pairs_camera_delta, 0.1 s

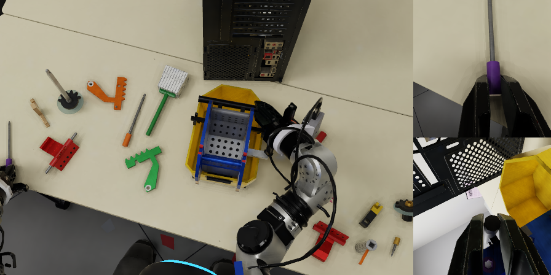R 99 -57 845, -50 -62 60, -10 73 67, 13. L -437 67 962, -11 -47 88, 99 -14 5, 11. Camera 942, 0 -32 -95

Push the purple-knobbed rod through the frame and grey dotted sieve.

R: position x=+0 y=+0 z=+0 grip=-13 | L: position x=+0 y=-1 z=-2 rotation rx=-0.2 ry=+0.1 rz=-0.1 grip=-11
